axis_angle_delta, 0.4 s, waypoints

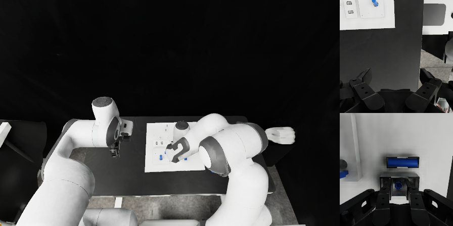R 434 -73 28, -1 -1 -100, -100 -2 1, 22. L 331 247 307, -2 1 -100, -100 1 2, 85. Camera -111 21 1093, 65 -3 -76, -2 -100 2

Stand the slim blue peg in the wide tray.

right position: -0.2 0.3 5.1; rotation: 0.06 -0.05 1.00 1.8; gripper: 2.2
